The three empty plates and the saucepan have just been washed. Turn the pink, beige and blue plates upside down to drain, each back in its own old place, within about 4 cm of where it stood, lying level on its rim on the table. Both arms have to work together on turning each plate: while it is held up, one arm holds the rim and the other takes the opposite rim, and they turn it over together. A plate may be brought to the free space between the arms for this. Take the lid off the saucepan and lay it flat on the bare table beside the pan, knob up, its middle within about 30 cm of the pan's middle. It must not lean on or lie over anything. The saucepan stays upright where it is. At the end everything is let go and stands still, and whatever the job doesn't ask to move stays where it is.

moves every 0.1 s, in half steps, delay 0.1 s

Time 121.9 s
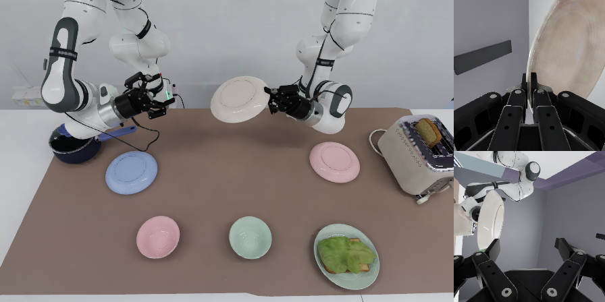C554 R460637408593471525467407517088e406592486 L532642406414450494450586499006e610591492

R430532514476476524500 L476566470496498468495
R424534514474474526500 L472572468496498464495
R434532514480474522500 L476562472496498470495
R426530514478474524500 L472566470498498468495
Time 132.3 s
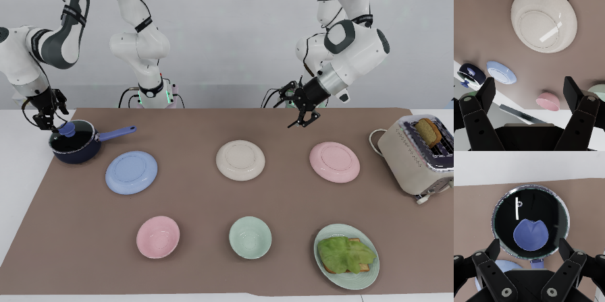C554 R353687411500600500506500600088e400588517 L549664400438578496556541428078e607589520

L500508502
L498504498
L498500496
L498500496
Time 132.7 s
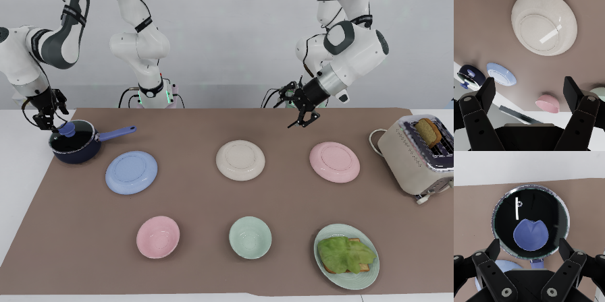C554 R353687411500600500506500600088e400588517 L549665401438578496556541428078e607589520

L498498496
L498498496
L498498496
L498498496
L498500496
L496500498
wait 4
R500518500
R500530500
R500540500
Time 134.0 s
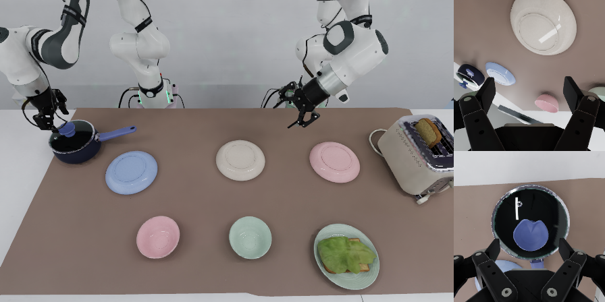C554 R353687411500600501506499600088e400588516 L549665400438578496557541429078e607589520

R502536500
R504536498
R504532498
R506532498
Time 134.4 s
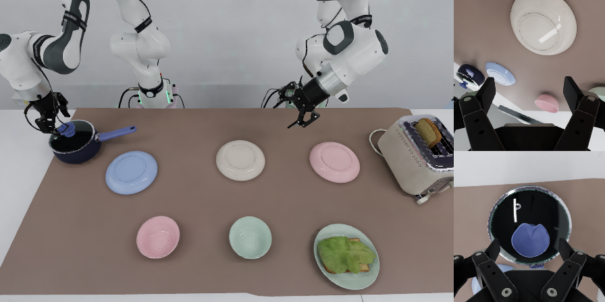C554 R352691411499600502506498600088e400588514 L549665400438578496557541429078e607589520

R506530500
R506530500
R506530500
R506526500
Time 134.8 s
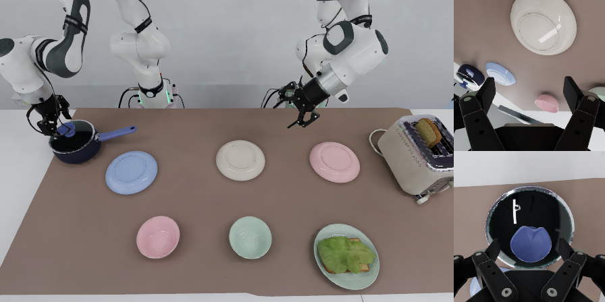C554 R352694411499600502507498600088e400588513 L549665400438578496557541429078e607589520

R508522498
R508516498494498498500
R508512498494498498500
R508510498494498498500
